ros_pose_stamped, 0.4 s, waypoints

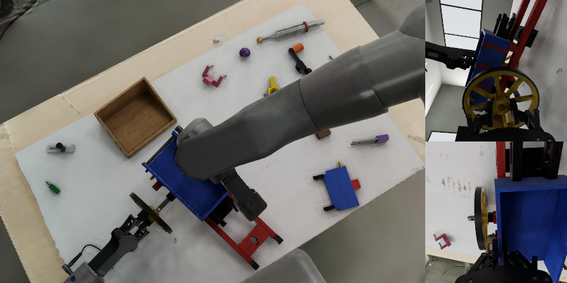R 429 -51 126, 23 -6 -97, -26 96 -13, 5. L 389 106 69, 29 -96 0, -20 -6 -98, 26. Camera 189 64 1038, 27 -16 -95, -51 -86 0
right_pose: {position: {x: 0.4289, y: -0.0515, z: 0.1262}, orientation: {x: -0.139, y: 0.983, z: -0.049, w: 0.112}}
right_gripper: {position: 0.0049}
left_pose: {position: {x: 0.3887, y: 0.1060, z: 0.0690}, orientation: {x: -0.176, y: 0.684, z: -0.708, w: 0.026}}
left_gripper: {position: 0.0264}

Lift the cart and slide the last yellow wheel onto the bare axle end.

right_pose: {position: {x: 0.4302, y: -0.0607, z: 0.1324}, orientation: {x: -0.136, y: 0.982, z: -0.015, w: 0.128}}
right_gripper: {position: 0.0000}
left_pose: {position: {x: 0.3885, y: 0.1059, z: 0.0689}, orientation: {x: -0.177, y: 0.684, z: -0.708, w: 0.027}}
left_gripper: {position: 0.0127}
